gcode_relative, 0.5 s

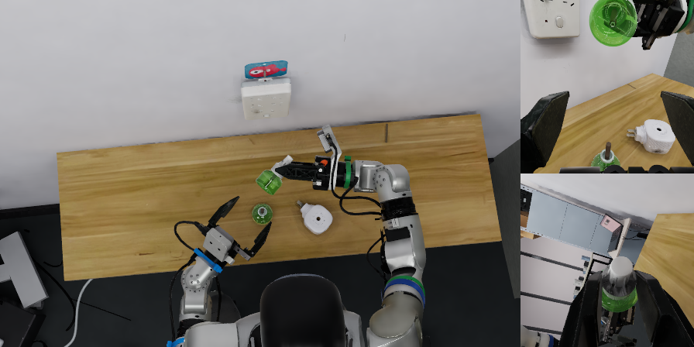R 323 20 233, 12 99 -3, 36 -7 -93, 27. L 250 80 166, 76 -64 5, -65 -76 8, 79. Camera 28 64 1481, 22 0 -97, -2 -100 0

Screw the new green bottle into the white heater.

T1 G91 G1 X0.0 Y0.0 Z0.0 A0.0 B0.0 C0.0 S0.0
T2 G91 G1 X7.4 Y-1.5 Z25.4 A-8.7 B-8.5 C-2.1 S79.8
